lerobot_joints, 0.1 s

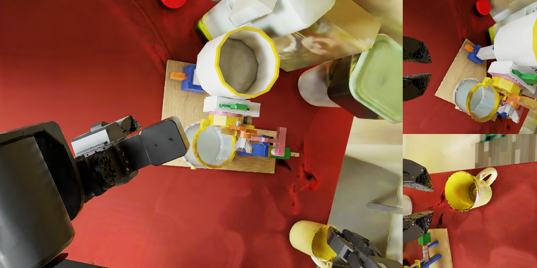R joints -35 -86 44 -134 48 -35 59, 361 -275 146, 40 6 -92, -5 100 4, 34. L joints -32 61 -25 -128 74 75 2, 424 175 152, 37 -43 -82, -76 -65 0, 15. Camera 366 336 868, 12 -35 -93, 28 -89 37
{"right_j1.pos": -34.8, "right_j2.pos": -85.6, "right_j3.pos": 43.9, "right_j4.pos": -134.5, "right_j5.pos": 48.0, "right_j6.pos": -35.3, "right_j7.pos": 59.3, "right_grip.pos": 37, "left_j1.pos": -32.0, "left_j2.pos": 60.8, "left_j3.pos": -25.2, "left_j4.pos": -128.1, "left_j5.pos": 74.4, "left_j6.pos": 75.4, "left_j7.pos": 2.0, "left_grip.pos": 16}

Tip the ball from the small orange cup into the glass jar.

{"right_j1.pos": -35.9, "right_j2.pos": -94.3, "right_j3.pos": 42.6, "right_j4.pos": -132.9, "right_j5.pos": 40.4, "right_j6.pos": -42.5, "right_j7.pos": 57.0, "right_grip.pos": 38, "left_j1.pos": -32.0, "left_j2.pos": 60.8, "left_j3.pos": -25.2, "left_j4.pos": -128.1, "left_j5.pos": 74.4, "left_j6.pos": 75.4, "left_j7.pos": 2.0, "left_grip.pos": 17}
